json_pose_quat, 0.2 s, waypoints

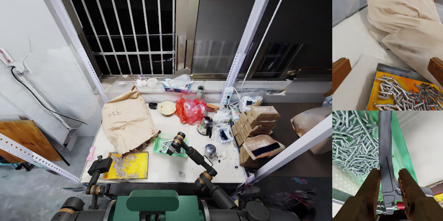R 468 -73 107, 13 19 -97, -82 57 1, 16. L 428 431 100, 93 1 -38, 12 -96 27, 72. Camera -41 -54 1179, 64 2 -76, 0 -100 -3
{"right": {"position": [0.468, -0.073, 0.107], "rotation": [0.102, -0.458, 0.881, 0.057], "gripper": 0.016}, "left": {"position": [0.428, 0.431, 0.100], "rotation": [0.077, 0.820, 0.127, 0.553], "gripper": 0.072}}

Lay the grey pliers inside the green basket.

{"right": {"position": [0.503, -0.072, 0.095], "rotation": [0.107, -0.398, 0.910, 0.050], "gripper": 0.000}, "left": {"position": [0.429, 0.430, 0.102], "rotation": [0.077, 0.819, 0.127, 0.554]}}
